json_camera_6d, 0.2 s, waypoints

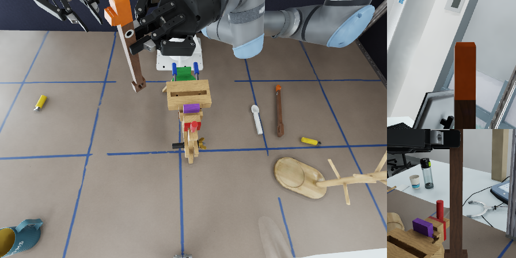R -240 -252 379, 59 78 21, -74 63 -23, 36. L -98 -142 266, -75 61 -24, -61 -79 -8, 15. Camera 703, 5 -41 -91
{"right": {"position": [-0.240, -0.252, 0.379], "rotation": [0.313, 0.016, -0.950, -0.741, 0.629, -0.233], "gripper": 0.036}, "left": {"position": [-0.098, -0.142, 0.266], "rotation": [0.237, -0.083, -0.968, -0.613, -0.786, -0.082], "gripper": 0.015}}

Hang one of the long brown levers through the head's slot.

{"right": {"position": [-0.240, -0.252, 0.379], "rotation": [0.313, 0.016, -0.950, -0.741, 0.629, -0.233], "gripper": 0.036}, "left": {"position": [-0.087, -0.135, 0.257], "rotation": [0.215, -0.100, -0.971, -0.616, -0.785, -0.056], "gripper": 0.000}}
